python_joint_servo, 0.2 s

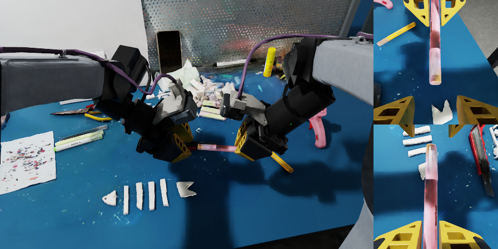R joints -6 92 69 -64 -37 -84, 297 -160 142, 10 59 -80, 98 -18 -1, 11. L joints -25 109 80 -42 51 66, 316 -55 138, -14 -79 -60, -99 17 1, 35. Camera -90 -30 579, 72 -5 -69, -7 -100 0
right.servo_j([-0.098, 1.608, 1.205, -1.118, -0.639, -1.469])
right.gripper.move(0.011)
left.servo_j([-0.428, 1.905, 1.391, -0.735, 0.890, 1.156])
left.gripper.move(0.035)

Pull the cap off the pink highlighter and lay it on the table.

right.servo_j([-0.092, 1.609, 1.202, -1.113, -0.635, -1.464])
right.gripper.move(0.000)
left.servo_j([-0.475, 1.916, 1.399, -0.687, 0.874, 1.089])
left.gripper.move(0.034)
